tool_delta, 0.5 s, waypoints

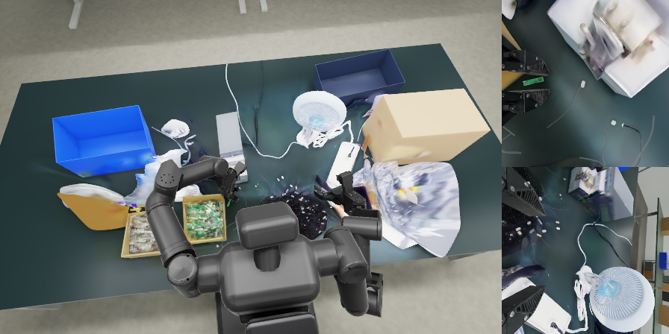R 302 1135 512, -33 59 74, 92 2 40, 108. L -125 1337 503, 1 100 0, 85 -1 -52, 27. Camera 1351, -2 89 45, 100 2 0

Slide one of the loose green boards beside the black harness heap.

L500500499500500500477
